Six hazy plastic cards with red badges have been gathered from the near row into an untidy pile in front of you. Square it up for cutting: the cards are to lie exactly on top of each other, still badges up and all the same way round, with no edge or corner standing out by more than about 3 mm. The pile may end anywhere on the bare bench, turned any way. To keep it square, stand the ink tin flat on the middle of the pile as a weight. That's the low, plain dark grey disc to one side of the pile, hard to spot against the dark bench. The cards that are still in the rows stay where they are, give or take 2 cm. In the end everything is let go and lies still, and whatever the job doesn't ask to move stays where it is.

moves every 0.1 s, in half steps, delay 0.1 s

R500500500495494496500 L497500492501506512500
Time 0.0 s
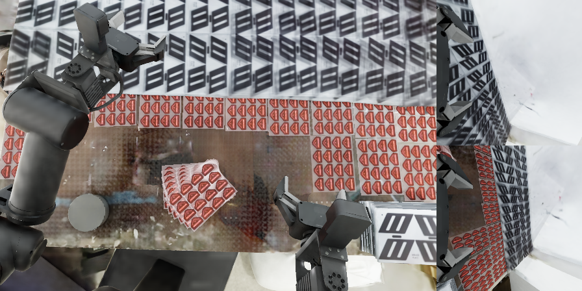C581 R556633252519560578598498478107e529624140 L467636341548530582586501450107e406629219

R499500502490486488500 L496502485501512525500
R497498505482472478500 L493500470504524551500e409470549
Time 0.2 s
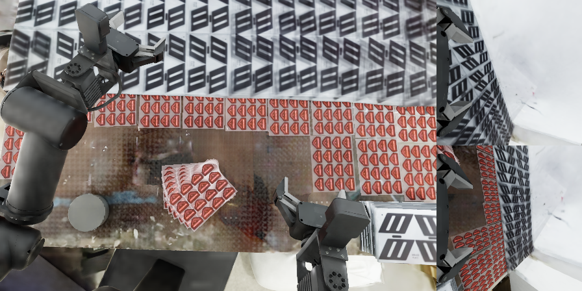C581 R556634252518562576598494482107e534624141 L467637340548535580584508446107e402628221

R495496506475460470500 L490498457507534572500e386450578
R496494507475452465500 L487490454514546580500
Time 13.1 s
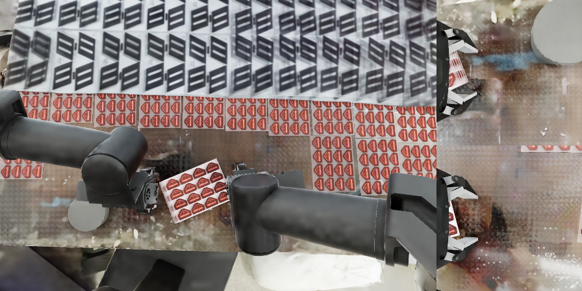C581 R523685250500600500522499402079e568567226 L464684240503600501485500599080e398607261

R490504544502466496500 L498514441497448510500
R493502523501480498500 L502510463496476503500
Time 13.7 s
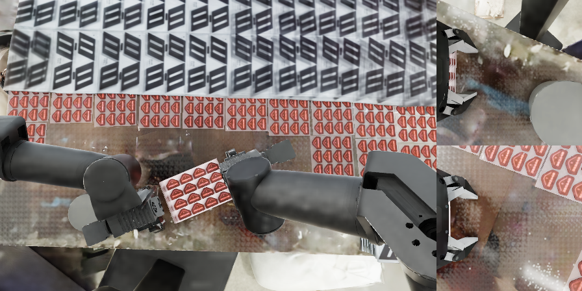C581 R521687257501600500539500408079e563565230 L464687232499600499460501592080e396611255

R498504499e509516491 L499506502
hold
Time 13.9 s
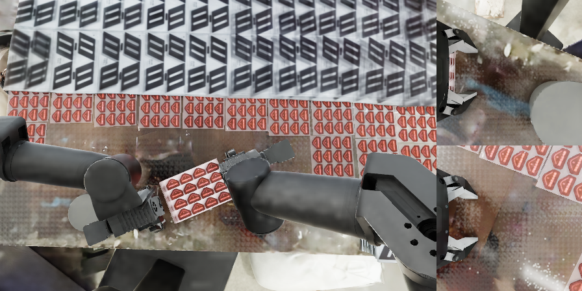C581 R521687257501600500539500408080e564566229 L464687232499600499460501592080e396611255

hold
hold
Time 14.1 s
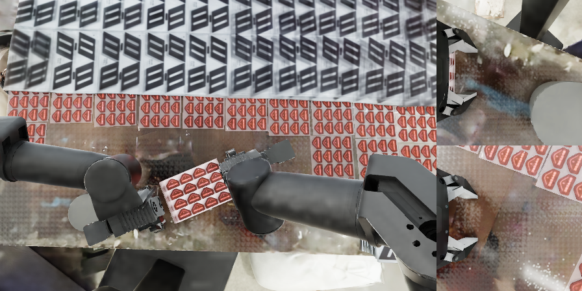C581 R521687257501600501539500408080e564566229 L464687232499600499460501592081e396611255

R496498498 L501498503
R496496498 L501496503
R487498494 L510496507
R479500492 L522498511
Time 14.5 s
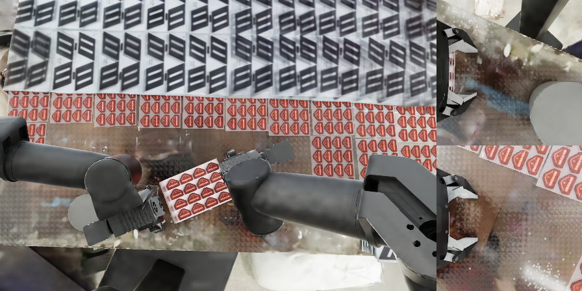C581 R521687256502600501539500408080e564566229 L465687232499600499460501592081e397612255

R472500489 L524500514
R474498489 L522498513
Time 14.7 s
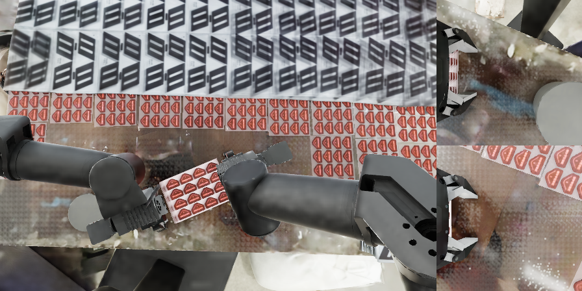C581 R519687256502600501539500408080e563567230 L467687233499600499460501592081e398612255

R478500489 L519498511
R485500495e503514495 L512498508
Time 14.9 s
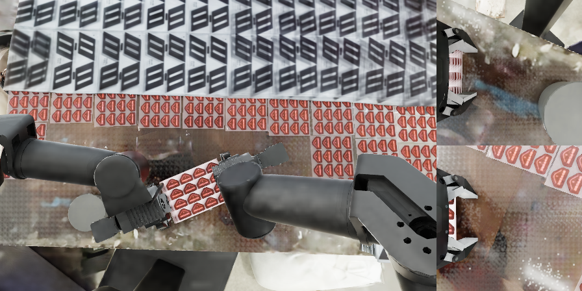C581 R517687255502600501539500408080e563568230 L469687234499600499460501592081e400612256

R487500496e503514495 L510498507
R487500491 L511498505
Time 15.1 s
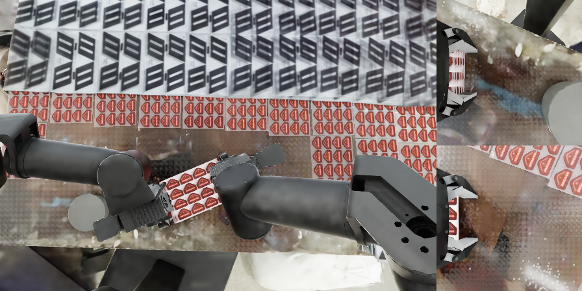C581 R516687255502600501539500408080e563569230 L470687234499600499460501592081e401612256

R488500492 L511498505
R486500493 L510498507
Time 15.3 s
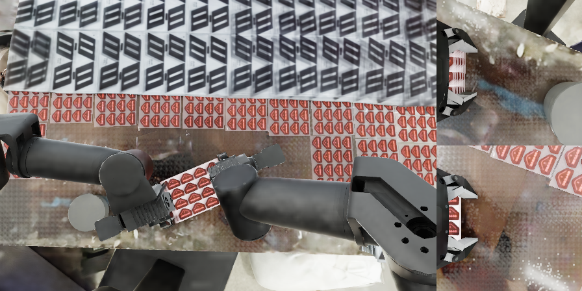C581 R515687254502600501539500408080e563569229 L471687234499600499460501592081e402612256

R484500492 L512498508
R486500493 L510498507
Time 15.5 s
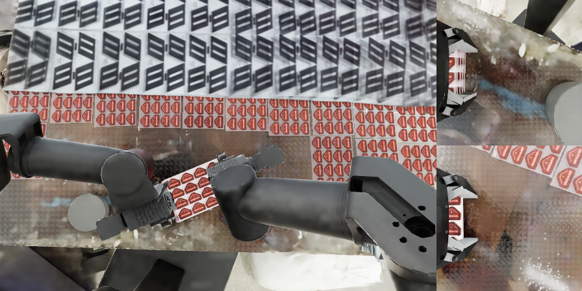C581 R514687254502600501539500408080e562570230 L472687235499600499460501592081e403612256

R492500494 L505498504
R495500496
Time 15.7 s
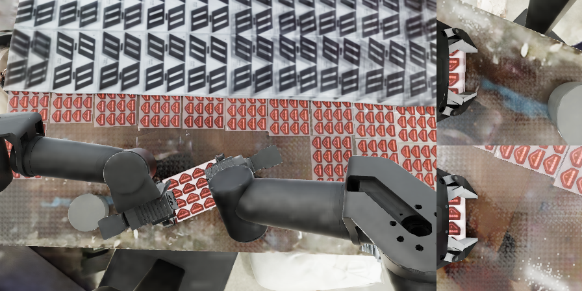C581 R514687254502600501539500408080e562570230 L472687235499600499460500592081e403612257

R495500496
R495500496
R495500496
R496500498
R496500498
R496500498
R495500497 L504500502
R493500496 L505500503
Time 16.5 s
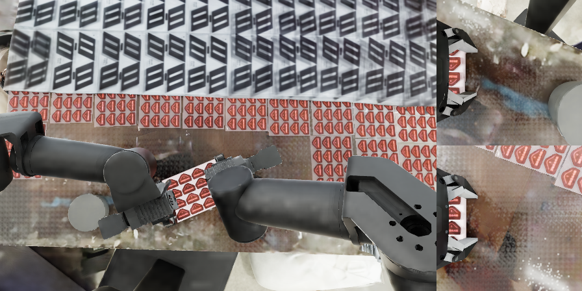C581 R514687253502600501539500408080e562570230 L472687235499600499460501592081e403612257

R493500496 L505500503
R493500496 L505500503
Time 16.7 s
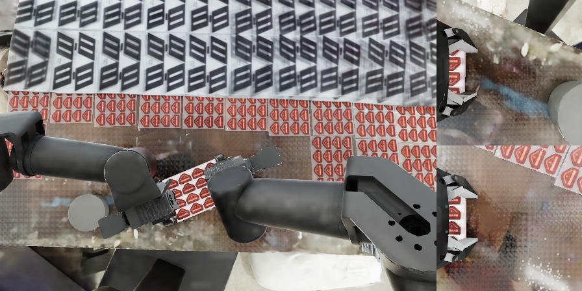C581 R514687253502600501539500408080e562570230 L472687235499600499460501592081e404612257

R493500496 L505498503
R493500496 L505498503
R493500496 L505498503
R493500496 L505498503
R493500496 L505500503
R493500496 L505500503
R496498498 L500498500
R502498501 L496498498
R506498501 L493498496
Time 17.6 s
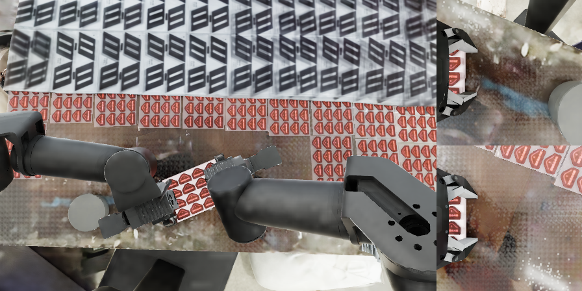C581 R514687253501600500539500408080e562570230 L472687235499600499460501592081e403612257

R511498505 L491500496
R516496508 L489500495
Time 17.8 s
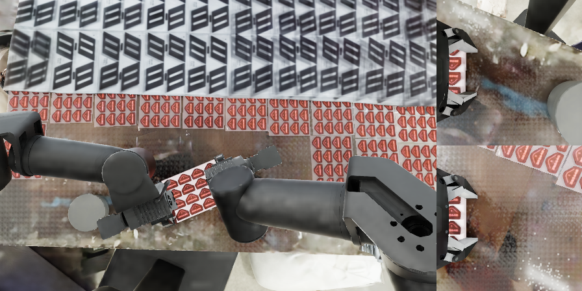C581 R514687253500600500540500408080e562570230 L471686235499600499460501592081e402612257

R517496511 L487500494
R526474515501502498507 L478480489500500500507
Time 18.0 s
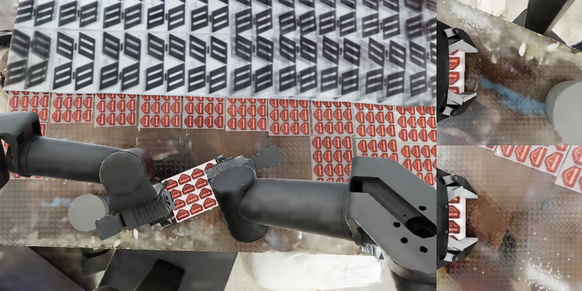C581 R515687253500600500540500408080e563569229 L470686235499600499460501592081e401611257

R531454518501502498507 L469460485500500500507
R542424523500502504516 L440444482500506500516
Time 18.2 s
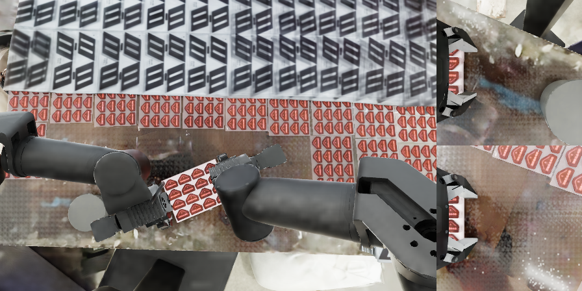C581 R517683254501600499539499408085e566565228 L468682233499600499460500592086e397610257

R549406522499502511513 L414438480500512500512
R557406526498506517515 L393456483500522500515
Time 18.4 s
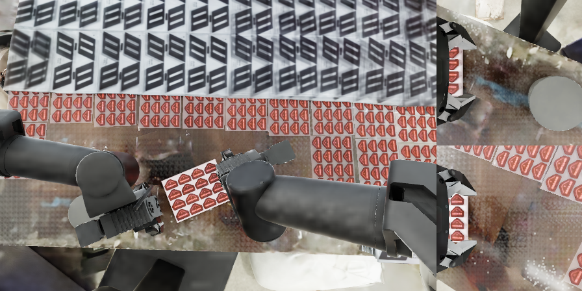C581 R521674255496600498539499408095e571558224 L460676232500600499464500593096e390607257

R550416520493508523509 L384474487500528500509
R540428513492510525507 L378494489499526502507
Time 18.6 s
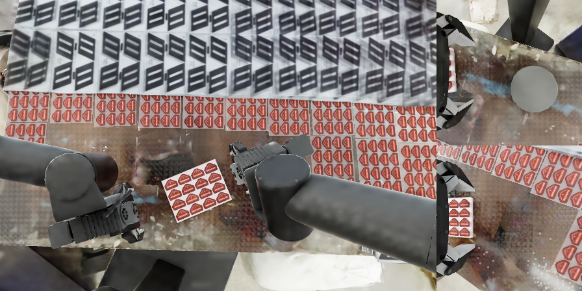C581 R525666256487599494538499408103e578553218 L448673230500600500474500597103e381602256

R531434513492510525500 L376508490499524502500
R519446507493508523500 L388518487499522502500
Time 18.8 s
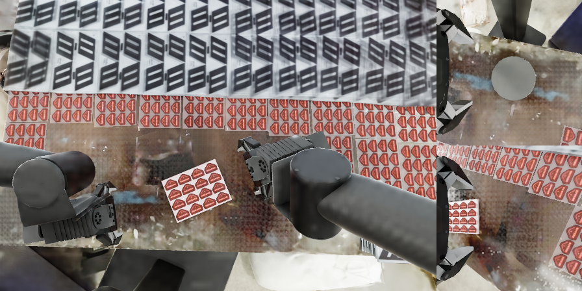C581 R527660255477597490536499407106e583550212 L437674230501600500483500599105e372597254

R515456510495508520500 L402522487499518502500
R509472504497506512500 L431516486499512502500
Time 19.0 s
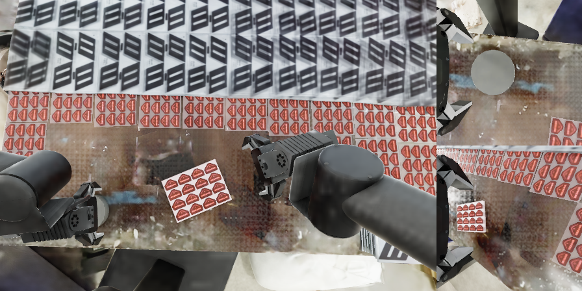C581 R528655255469594488534499406106e585549209 L427676230501600500490500600106e365592251

R509482509501504507500 L453508486499506502500
R505490504 L478504489e488482501
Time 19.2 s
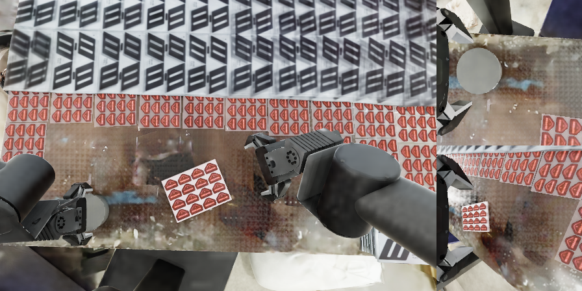C581 R528654256466593488533500406106e587549207 L423677229501600501493499600106e361589249

R508494506 L491500491e499490506
R506496505
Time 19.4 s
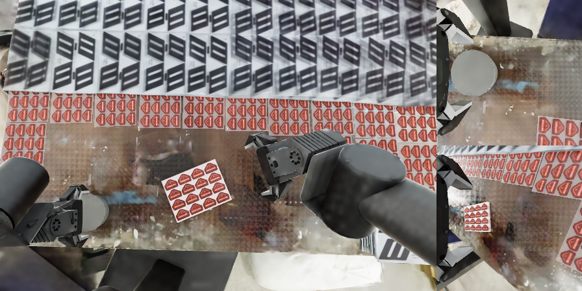C581 R528653256466593488533500405106e587549206 L422677228500600500493500600106e361588249

R505496504
R505498504
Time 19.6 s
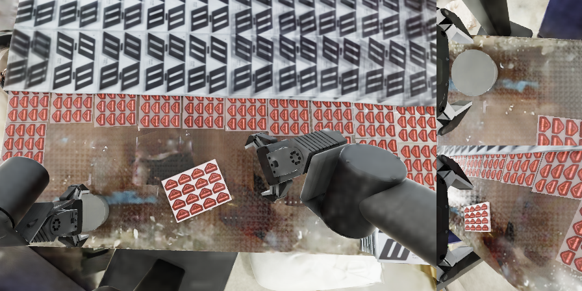C581 R528653256466593488533500405106e587549206 L422677229500600500493500600106e361587249

R505498504
R505498504
R503498504
hold
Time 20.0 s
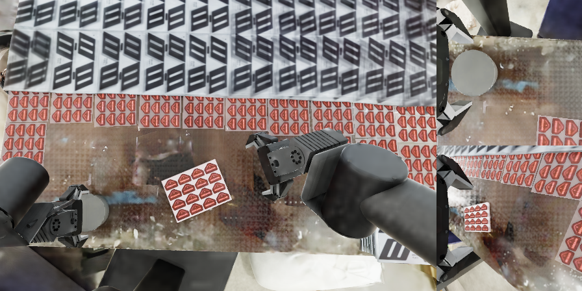C581 R529653256466593489532500405106e587549206 L422677228500600500493500600106e361587249

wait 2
L497506501
L497512501
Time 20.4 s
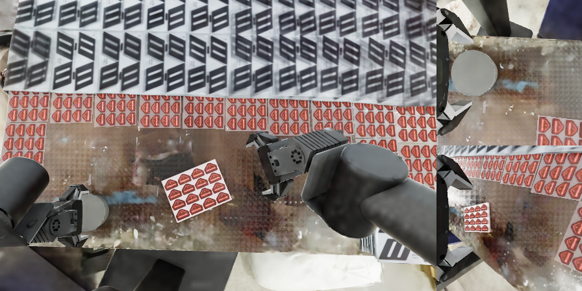C581 R529653256466593489532500405106e587549206 L422677229501600500493500600106e361587249

L496512500
L496514500
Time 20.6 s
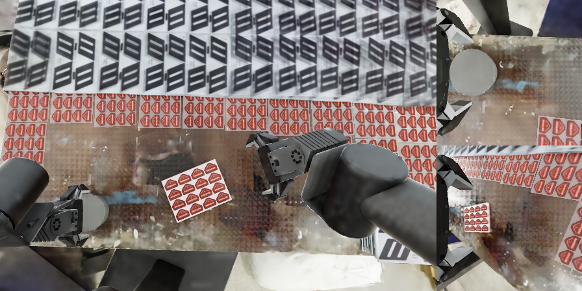C581 R529653256466593489532500405106e587549206 L421679229501600500493500600106e361587249

L496514500
L496512498499500502500
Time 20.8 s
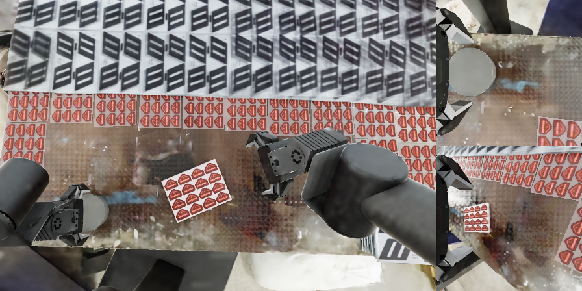C581 R529653256466593489532500405106e587549206 L421680229501600500493500600106e361587249

L499514497e510506507
L501516498
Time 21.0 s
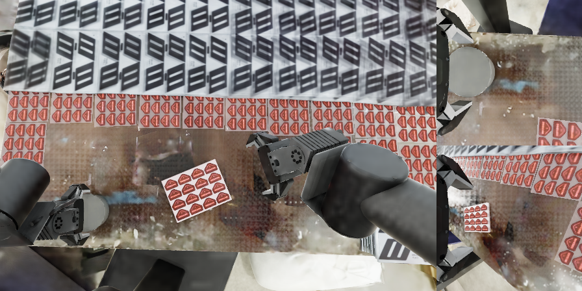C581 R529653256466593489532500405106e587549206 L421681228500600499493501600106e361588249

L500512504
L501512503
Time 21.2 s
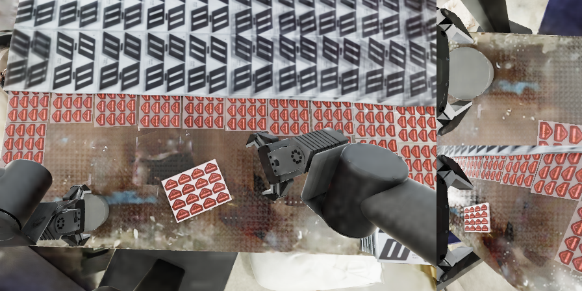C581 R529653256466593489532500405106e587549206 L421682228500600500493500600106e362588249

L501516503
L500514500
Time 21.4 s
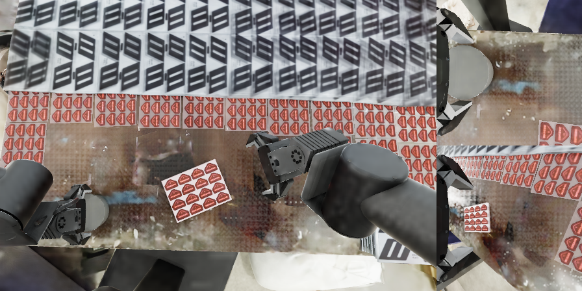C581 R529653256466593489532500405106e587549206 L421684229500600500493500600106e362588249

L499512497
L501514498
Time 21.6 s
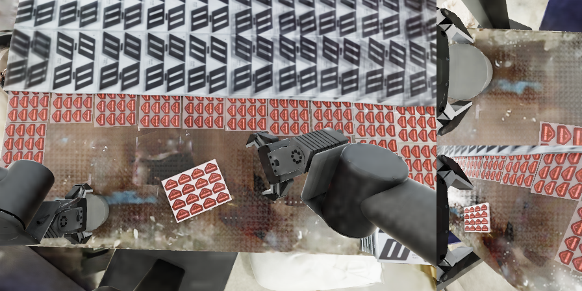C581 R529653256466593489532500405106e587549206 L421685229500600500493500600106e362589249

L501514498
L499508497
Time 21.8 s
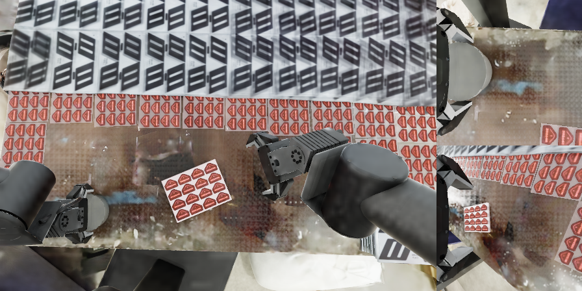C581 R529653256466593489532500405106e587549206 L421686229500600500493500600106e362589249

L499504497
hold
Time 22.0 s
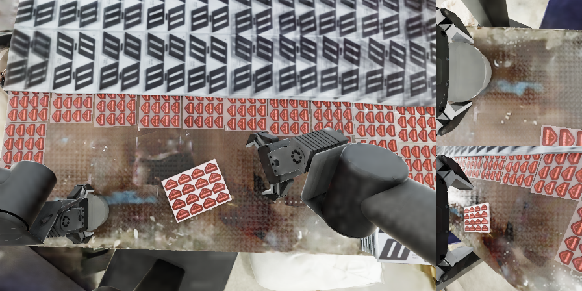C581 R529653256466593489532500405106e587549206 L421686229500600500493500600106e362590249

hold
L500502500499500502460
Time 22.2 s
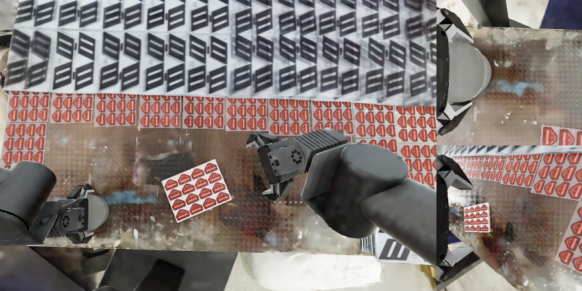C581 R529653256466593489532500405106e587549206 L421686229500600500493500600106e362590249

L500502500499500502460
L502500501500500500460
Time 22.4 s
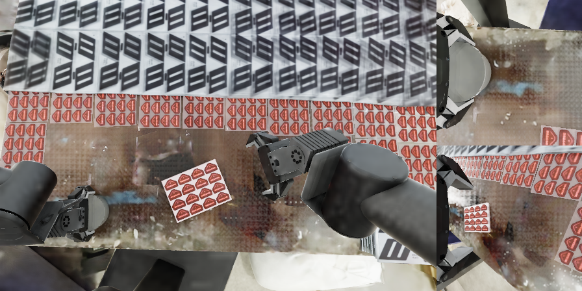C581 R529653256466593489532500405106e587549206 L421686228499600499493501600097e363590249

L501500503500500500460
L501500503500500500460
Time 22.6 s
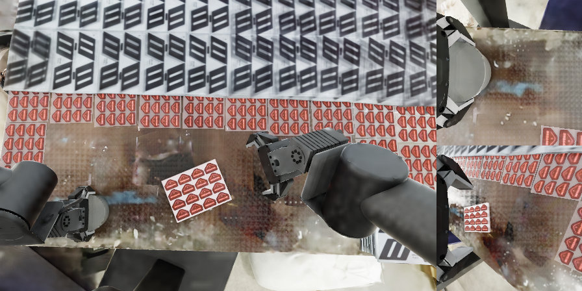C581 R529653256466593489532500405106e587549206 L421686228499600499493501600097e363590249

hold
L500486500
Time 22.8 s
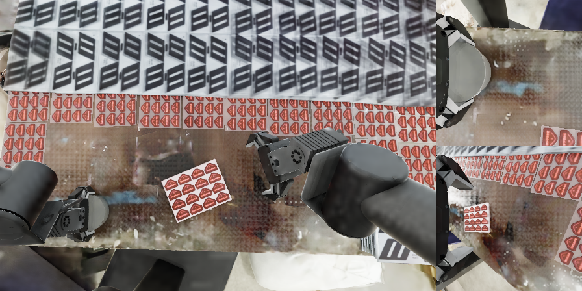C581 R529653256466593489532500405106e587549206 L421686228499600499493501600097e363590249

L500474500
L515448505
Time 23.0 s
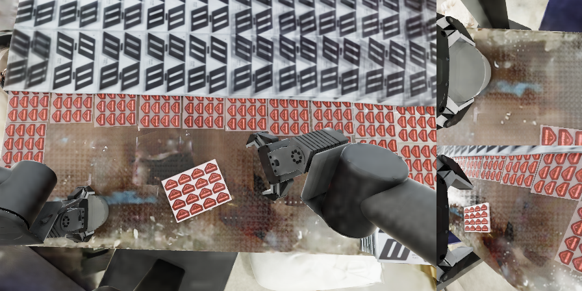C581 R529653256466593489532500405106e587549206 L421684228499600499493501600097e362589250

L530428511
L579450525
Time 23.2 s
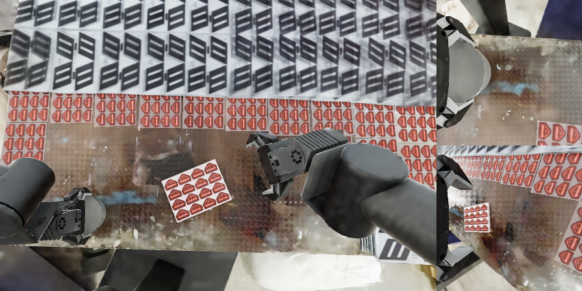C581 R529653256466593489532500405106e587549206 L422677228498600498492501600097e364590251

L613480533
L632496536
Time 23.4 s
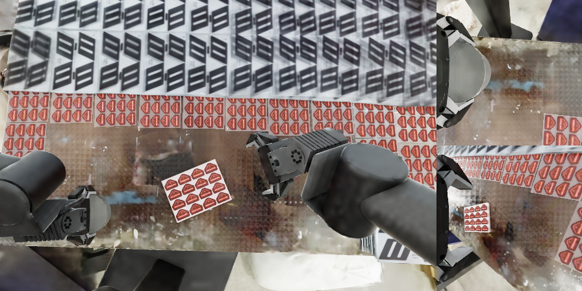C581 R529653256466593489532500405106e587549206 L433675231498600499492501600097e372594255

L631498533
L630500530e627520555
